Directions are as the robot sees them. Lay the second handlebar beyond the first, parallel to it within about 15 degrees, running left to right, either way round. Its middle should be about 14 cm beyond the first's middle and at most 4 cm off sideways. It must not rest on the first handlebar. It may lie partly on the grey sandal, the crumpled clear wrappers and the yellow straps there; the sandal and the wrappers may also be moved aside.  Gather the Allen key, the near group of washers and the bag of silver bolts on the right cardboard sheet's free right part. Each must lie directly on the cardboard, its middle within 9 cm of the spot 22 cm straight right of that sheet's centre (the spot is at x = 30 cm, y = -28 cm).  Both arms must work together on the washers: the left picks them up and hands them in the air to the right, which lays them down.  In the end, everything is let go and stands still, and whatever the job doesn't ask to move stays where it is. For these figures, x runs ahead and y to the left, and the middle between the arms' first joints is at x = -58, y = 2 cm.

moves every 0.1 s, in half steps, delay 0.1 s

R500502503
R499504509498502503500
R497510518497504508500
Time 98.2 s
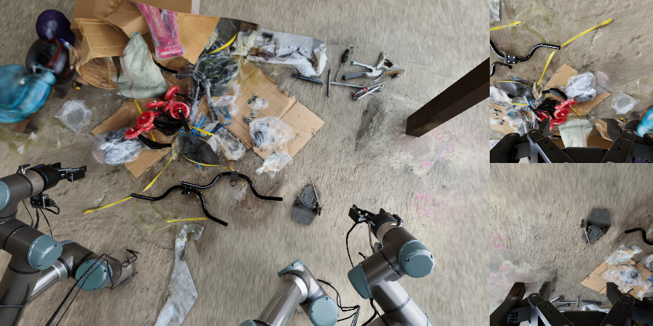C574 R606734278506588548401499513087 L351731312505587549401500512088

R497516532495508511500
R494524547494512515500
R488532562491516520500
R480544577488520524500
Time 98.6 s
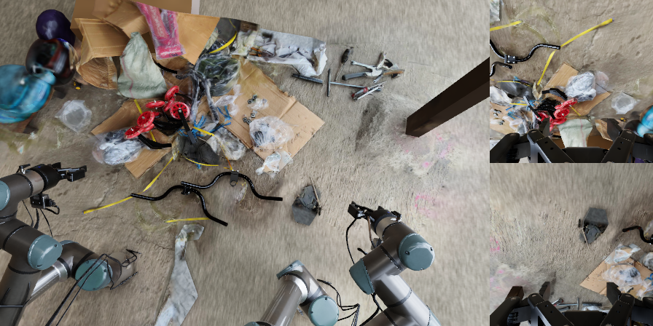C574 R605736282503589545402494517087 L351731312505587549401500512088

R471554592484524526500
R460566604481526526500
R447580617479530527500
R432592626476532527500
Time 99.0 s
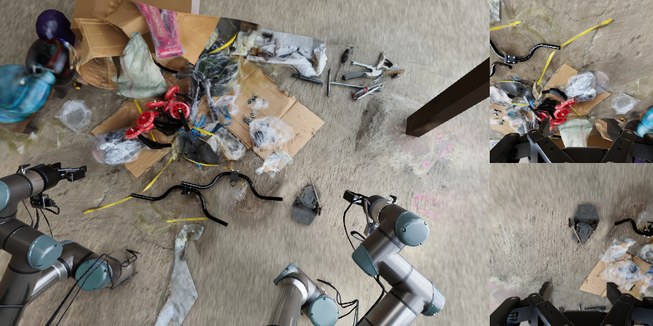C574 R602743293497592539405485527087 L351731312505587549401500512088

R415606633473534525500
R397620635471536524500
R377632636469536520500
R359644633470538515500
